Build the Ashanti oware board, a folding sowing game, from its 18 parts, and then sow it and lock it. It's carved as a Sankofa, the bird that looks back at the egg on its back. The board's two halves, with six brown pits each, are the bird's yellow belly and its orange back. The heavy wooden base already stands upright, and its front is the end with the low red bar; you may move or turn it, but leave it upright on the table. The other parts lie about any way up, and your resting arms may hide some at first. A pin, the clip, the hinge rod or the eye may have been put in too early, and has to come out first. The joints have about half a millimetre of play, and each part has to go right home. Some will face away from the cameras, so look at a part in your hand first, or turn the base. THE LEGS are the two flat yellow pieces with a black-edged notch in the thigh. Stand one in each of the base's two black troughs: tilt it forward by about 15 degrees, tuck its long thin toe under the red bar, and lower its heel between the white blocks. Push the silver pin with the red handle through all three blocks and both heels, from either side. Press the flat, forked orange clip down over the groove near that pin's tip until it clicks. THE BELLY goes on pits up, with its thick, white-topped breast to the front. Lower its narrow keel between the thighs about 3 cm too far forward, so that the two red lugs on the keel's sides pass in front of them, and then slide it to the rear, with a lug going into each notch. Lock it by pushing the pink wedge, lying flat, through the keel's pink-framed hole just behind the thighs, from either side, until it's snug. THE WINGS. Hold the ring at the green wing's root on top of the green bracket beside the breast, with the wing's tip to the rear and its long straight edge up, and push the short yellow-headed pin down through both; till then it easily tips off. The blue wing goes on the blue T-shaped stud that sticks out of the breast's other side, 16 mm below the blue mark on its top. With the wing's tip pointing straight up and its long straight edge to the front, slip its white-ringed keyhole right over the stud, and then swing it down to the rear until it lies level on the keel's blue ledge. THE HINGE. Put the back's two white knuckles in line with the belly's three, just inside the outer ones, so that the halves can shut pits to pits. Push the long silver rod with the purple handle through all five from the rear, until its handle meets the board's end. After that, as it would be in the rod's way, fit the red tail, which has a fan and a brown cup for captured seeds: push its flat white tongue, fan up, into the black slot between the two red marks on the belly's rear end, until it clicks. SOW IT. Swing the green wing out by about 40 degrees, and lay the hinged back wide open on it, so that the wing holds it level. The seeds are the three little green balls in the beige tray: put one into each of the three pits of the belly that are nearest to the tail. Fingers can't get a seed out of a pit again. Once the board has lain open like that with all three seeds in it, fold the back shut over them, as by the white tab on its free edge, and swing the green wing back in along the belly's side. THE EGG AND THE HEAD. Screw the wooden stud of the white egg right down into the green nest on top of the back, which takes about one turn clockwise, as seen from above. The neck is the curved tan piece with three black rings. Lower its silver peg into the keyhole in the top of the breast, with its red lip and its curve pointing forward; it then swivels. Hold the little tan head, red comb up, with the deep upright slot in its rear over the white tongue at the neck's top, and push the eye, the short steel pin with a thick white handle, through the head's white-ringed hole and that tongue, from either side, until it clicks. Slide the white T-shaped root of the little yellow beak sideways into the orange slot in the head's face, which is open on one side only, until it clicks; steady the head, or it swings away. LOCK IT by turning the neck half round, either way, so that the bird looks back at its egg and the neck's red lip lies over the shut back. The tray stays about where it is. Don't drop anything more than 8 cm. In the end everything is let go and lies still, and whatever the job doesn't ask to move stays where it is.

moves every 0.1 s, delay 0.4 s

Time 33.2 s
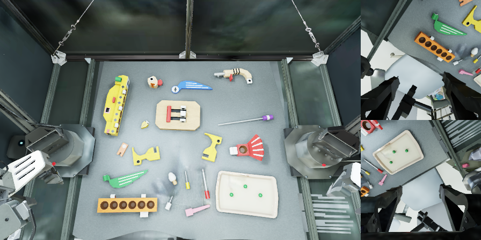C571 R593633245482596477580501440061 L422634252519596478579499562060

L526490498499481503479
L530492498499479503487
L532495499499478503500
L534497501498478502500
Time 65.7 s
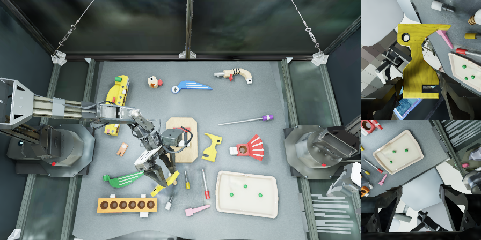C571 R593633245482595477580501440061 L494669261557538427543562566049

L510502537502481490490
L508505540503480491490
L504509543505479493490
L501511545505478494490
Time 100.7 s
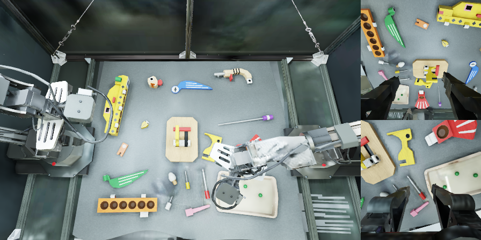C571 R538671272494600501589506454035 L439634290530595499501500600060

L506499499
L504499499
L503498500
L502498500
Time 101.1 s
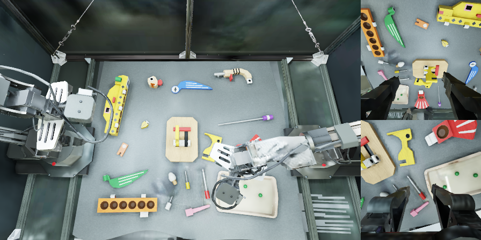C571 R538671272494600501589506455035 L440634290530596499501500600060

L501498500
hold
hold
hold
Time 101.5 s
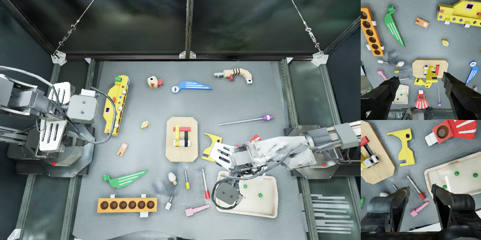C571 R538671272494600501589506455035 L441634290530595499501500600060

hold
R498504504500499499500
R496507507
R494514513501499498500
R492520516
R492527522501498497500
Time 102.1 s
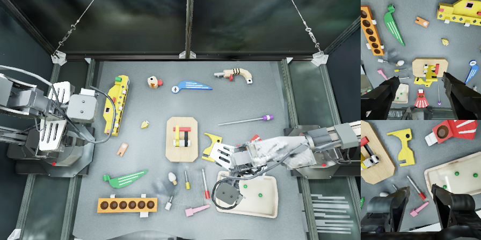C571 R538671272494600501589506455035 L441634290530595499501500600060

R493532526501498496500
R495526520501499497500
R497527519501499497500
R498530521501498496500
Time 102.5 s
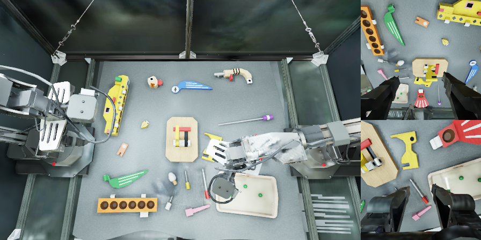C571 R535676278495600501590505457035 L441634290530595499501500600060

R499529520501499496500
R500530522501499497500
R501534522500498496500
R503534518500498497500
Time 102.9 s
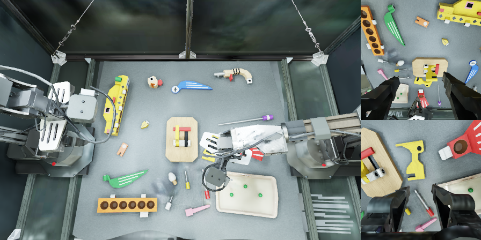C571 R533684285498600502591503459035 L441634290530595499501500600060

R504532515
R504529508
R503527504500500498500
R503523501
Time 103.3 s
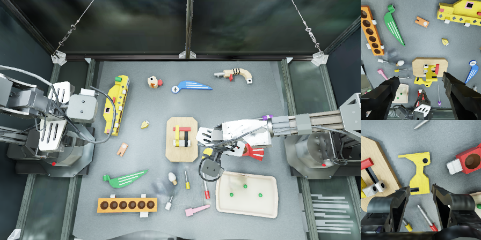C571 R532694293500600503592501460035 L441634290530595499501500600060

R503521501
R503516501
R504512501
R504511501
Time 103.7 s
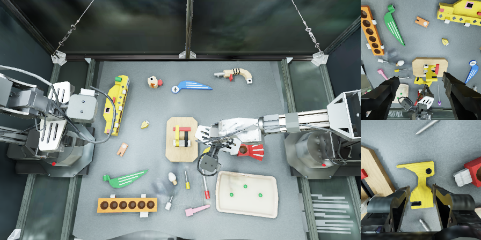C571 R532702295501600502592500460035 L441634290530595499501500600060

R504511501
R504511500
R504511500
R504510500
